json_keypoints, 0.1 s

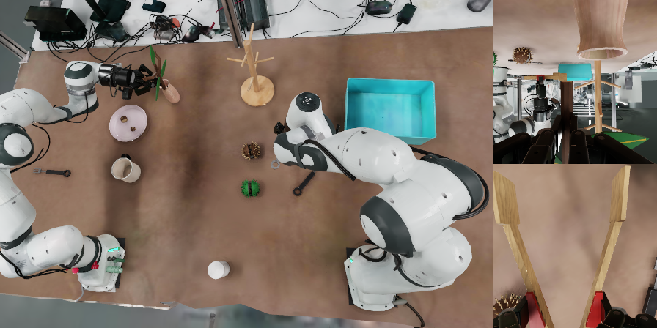R 442 -233 103, 2 15 -99, -50 -85 -14, 75. L 670 287 203, -7 -98 -20, 100 -8 3, 14. Camera 31 -244 1247, 27 15 -95, 4 -99 -14
{"right": {"points": [440.1, -250.3, 221.3, 466.2, -192.2, 109.1, 418.7, -273.2, 96.1]}, "left": {"points": [678.3, 404.5, 226.5, 686.5, 285.8, 203.3, 653.0, 288.5, 202.3]}}

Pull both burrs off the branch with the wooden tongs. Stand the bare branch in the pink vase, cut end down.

{"right": {"points": [458.9, -255.6, 182.3, 481.6, -209.7, 63.9, 446.8, -297.5, 60.9]}, "left": {"points": [706.6, 428.8, 232.8, 715.3, 308.7, 233.8, 695.3, 309.0, 234.4]}}
